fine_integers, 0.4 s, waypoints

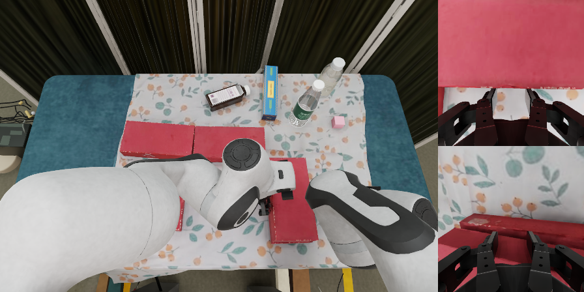R 375 -289 95, 26 21 -94, -96 -5 -28, 40. L 379 -145 95, -4 -30 -95, -100 -7 6, 40. Camera 222 -9 852, 38 0 -93, 4 -100 1
37489,-28882,9542,-20544,19053,-726,3998,37872,-14521,9492,21157,-19621,2571,3960

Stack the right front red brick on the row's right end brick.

37103,-29032,8293,-20708,18933,-332,4008,36941,-14373,8028,20912,-19603,3060,3945
